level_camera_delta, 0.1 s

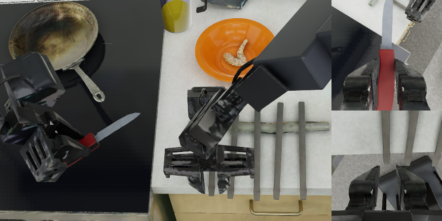R -22 825 362, 2 100 2, 100 -2 -9, 25. L -214 654 372, 54 79 28, 48 -2 -88, 23. Camera 854, -11 84 54, 99 13 0

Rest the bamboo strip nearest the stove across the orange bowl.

R498507500500500501499 L500500500500500500477
